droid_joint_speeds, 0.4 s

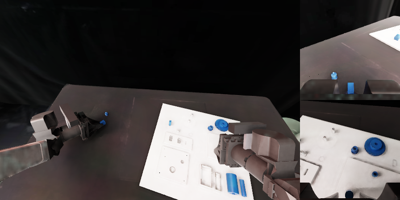R joints 5 82 44 -7 0 0, 353 -220 58, 70 6 -71, 9 -100 0, 41. L joints 21 119 59 23 61 32, 463 280 19, 67 -68 -28, -71 -70 1, 9. Camera 192 55 550, 63 0 -78, 4 -100 2

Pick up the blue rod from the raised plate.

[0.00, 0.01, 0.00, 0.00, 0.00, 0.00, 0.46, -0.01, -0.01, -0.01, 0.01, 0.00, -0.01, 1.00]
